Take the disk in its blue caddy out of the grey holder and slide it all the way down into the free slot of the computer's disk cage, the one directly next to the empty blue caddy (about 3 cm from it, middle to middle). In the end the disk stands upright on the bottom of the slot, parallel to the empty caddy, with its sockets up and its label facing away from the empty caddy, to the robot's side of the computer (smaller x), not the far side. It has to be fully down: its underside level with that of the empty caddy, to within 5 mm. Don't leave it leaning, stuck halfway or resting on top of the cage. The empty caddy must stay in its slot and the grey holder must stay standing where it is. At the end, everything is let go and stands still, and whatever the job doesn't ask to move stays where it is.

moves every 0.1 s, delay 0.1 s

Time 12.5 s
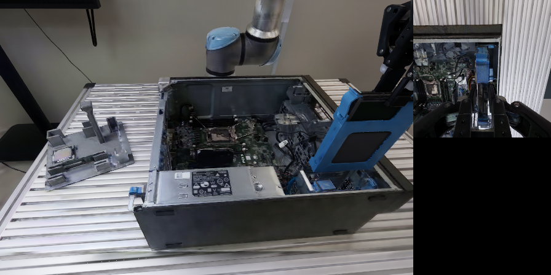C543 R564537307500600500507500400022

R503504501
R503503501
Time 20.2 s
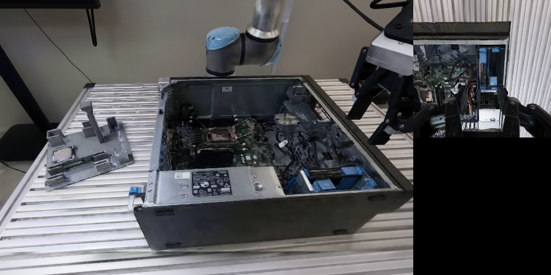C543 R565552308500600500508500400052

hold
hold
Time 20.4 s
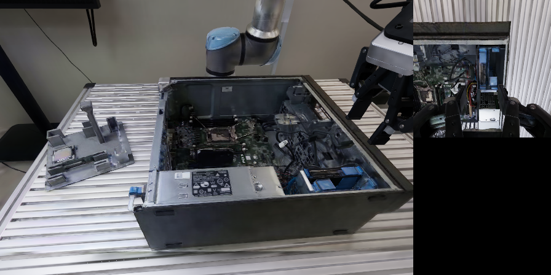C543 R565552308500600500508500400052

hold
hold
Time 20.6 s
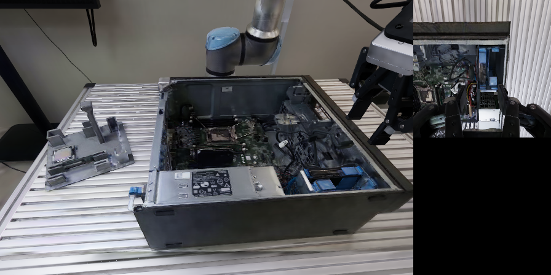C543 R565552308500600500508500400052

hold
hold
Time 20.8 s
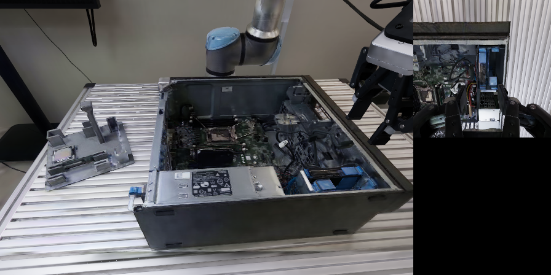C543 R565552308500600500508500400052

done
